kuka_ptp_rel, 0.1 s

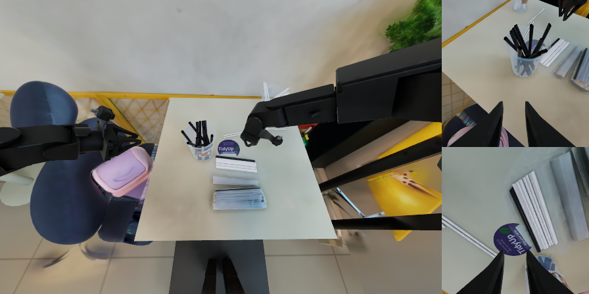R joints -78 24 121 -87 95 9 -54, 533 -109 151, 0 0 -100, -86 51 0, 25. L joints 26 -77 -56 105 59 -21 -12, 467 292 264, 47 -62 -63, -79 -61 0, 26. Torso joints 0. Base. Camera 219 25 654, 50 -2 -87, 0 -100 3

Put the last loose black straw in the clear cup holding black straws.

R: PTP_REL {A1 2.08, A2 1.13, A3 0.00, A4 1.16, A5 3.76, A6 -4.24, A7 3.51}
R: GRIP(25.8)
L: GRIP(26.4)
